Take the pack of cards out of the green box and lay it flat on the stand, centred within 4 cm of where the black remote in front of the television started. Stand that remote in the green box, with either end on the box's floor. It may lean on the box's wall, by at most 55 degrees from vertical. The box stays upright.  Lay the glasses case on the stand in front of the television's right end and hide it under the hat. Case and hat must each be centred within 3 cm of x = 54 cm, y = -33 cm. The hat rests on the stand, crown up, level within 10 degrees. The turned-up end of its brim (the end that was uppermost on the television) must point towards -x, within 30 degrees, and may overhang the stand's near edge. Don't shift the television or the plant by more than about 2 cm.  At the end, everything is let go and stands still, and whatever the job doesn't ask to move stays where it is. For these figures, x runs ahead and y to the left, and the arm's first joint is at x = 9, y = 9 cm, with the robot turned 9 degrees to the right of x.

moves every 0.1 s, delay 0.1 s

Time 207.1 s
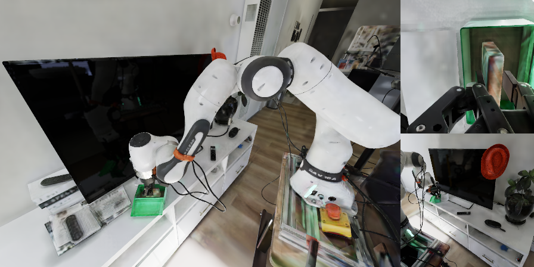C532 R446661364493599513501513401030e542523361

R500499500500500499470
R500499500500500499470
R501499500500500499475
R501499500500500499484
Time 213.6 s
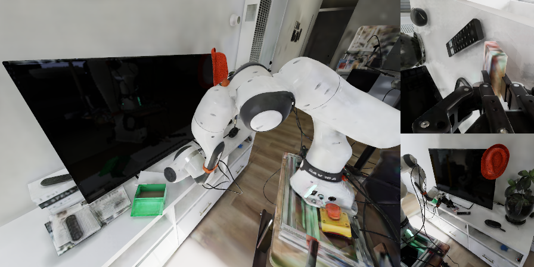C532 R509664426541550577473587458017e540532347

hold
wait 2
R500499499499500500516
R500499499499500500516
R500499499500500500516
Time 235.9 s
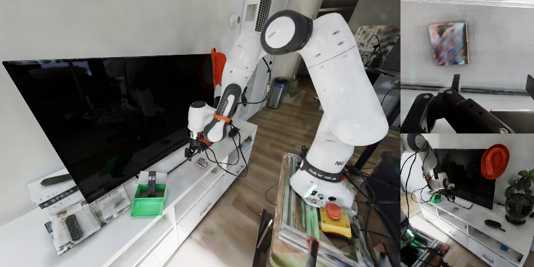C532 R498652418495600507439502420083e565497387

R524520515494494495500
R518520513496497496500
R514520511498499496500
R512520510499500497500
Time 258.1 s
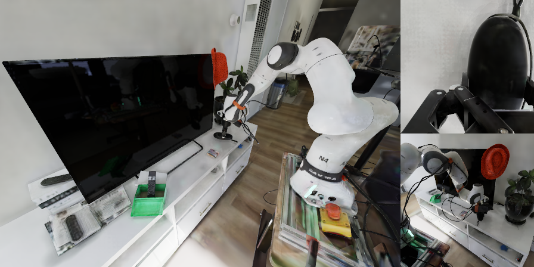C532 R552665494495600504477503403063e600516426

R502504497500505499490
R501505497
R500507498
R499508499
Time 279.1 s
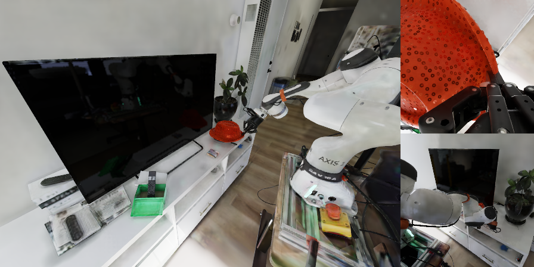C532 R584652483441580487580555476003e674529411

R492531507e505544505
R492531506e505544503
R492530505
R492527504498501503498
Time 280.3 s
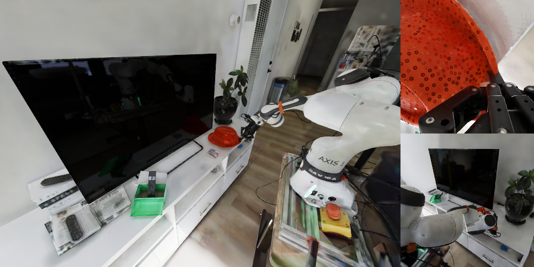C532 R583665486441580490580555477003e677547412

R494510497497500502498
R494509497497500503498
R495508496497500502498
R495507496497500502498
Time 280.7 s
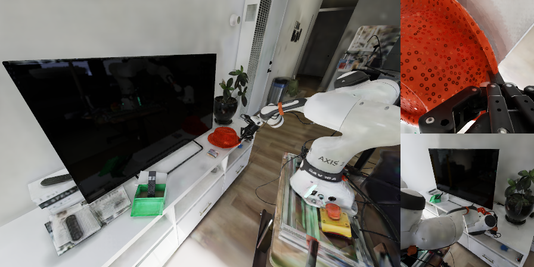C532 R583666486441580489580555476003e677550411

R495507496498500502498
R496506497
R498504498
hold
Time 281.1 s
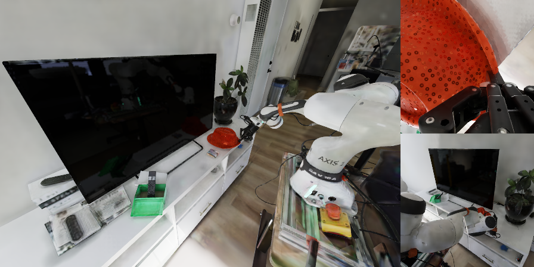C532 R582668485440579488579556475003e677553411

hold
hold
hold
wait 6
R501499500500500499518
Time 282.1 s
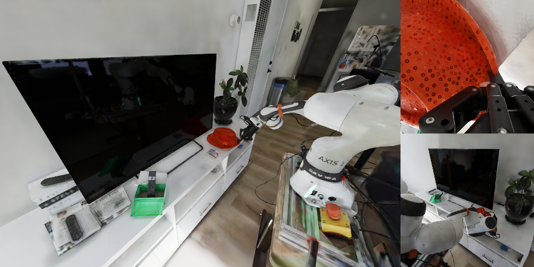C532 R581668485439579488578557475003e677554411

R501500500500500499518
R501500499500500499515
R500501499500500500505
R506492499
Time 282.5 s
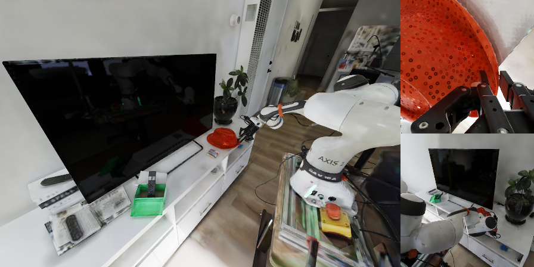C532 R582668486440579488579556475021e677553411

R512483501
R519471502499500500511
R524460502499500500511e519483480
R528449501499500501536e522478475
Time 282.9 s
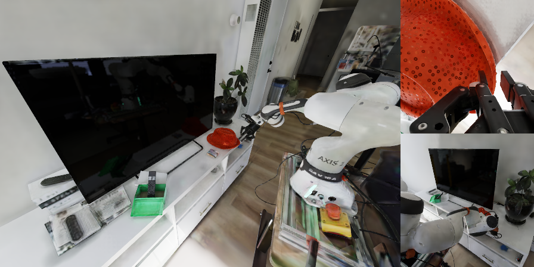C532 R586663487441580488580555476032e679550408

R530442501499501501528
R531439500499501501540
R531437500499501501540
R520455498499501501534e514482478
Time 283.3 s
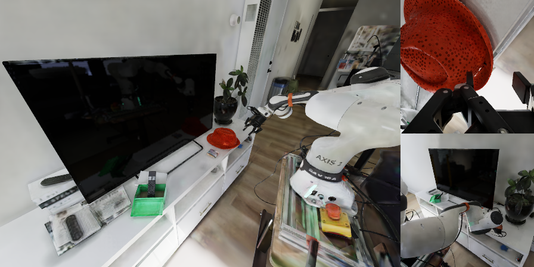C532 R594648489441580488580556476057e684544403

R511474497499501501525e509491486
R502490496499501502516
R498498497499501502506
R498499498
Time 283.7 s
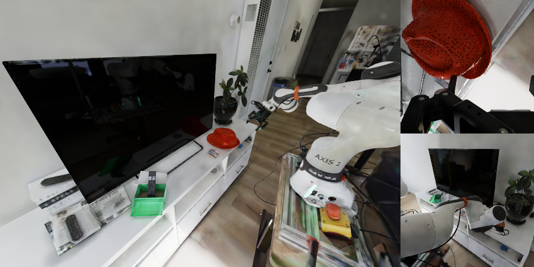C532 R598639489441580487580555476087e687540399

hold
hold
hold
hold
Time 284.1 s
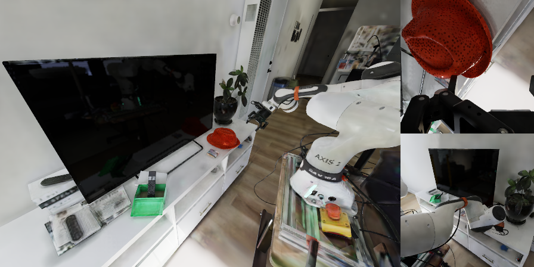C532 R599639488441580487580555476087e687540398

R498499501
R497499501
R497498501
R498498502
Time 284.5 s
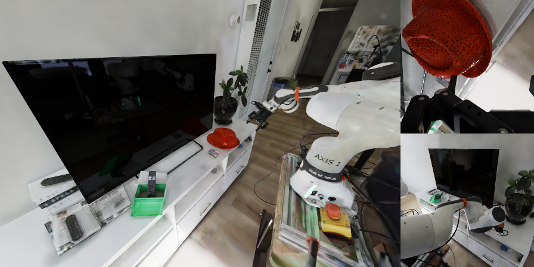C532 R599639488440579487579556475087e687540398

R499498502
R500499502
hold
hold
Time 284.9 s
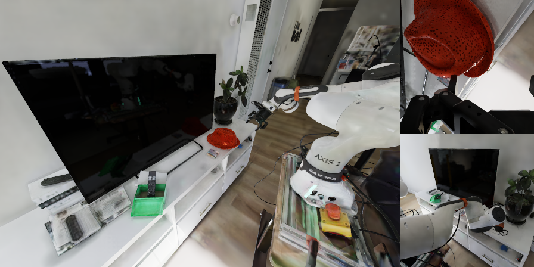C532 R598639488440579487579556475087e687540398

hold
hold
hold
hold
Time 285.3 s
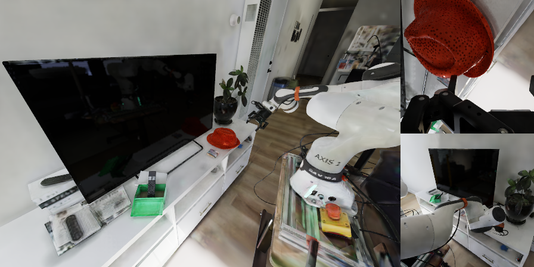C532 R598639488440579487579556475087e687540398

hold
hold
hold
hold
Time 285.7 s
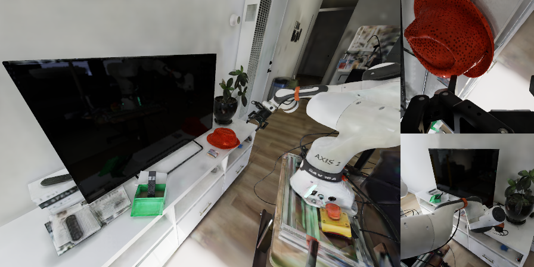C532 R598639488440579487579556475087e687540398

hold
hold
hold
hold
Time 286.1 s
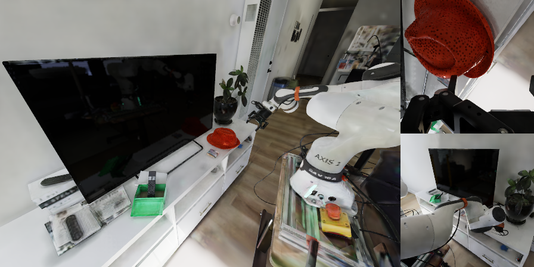C532 R598639488440579487579556475087e687540398

done
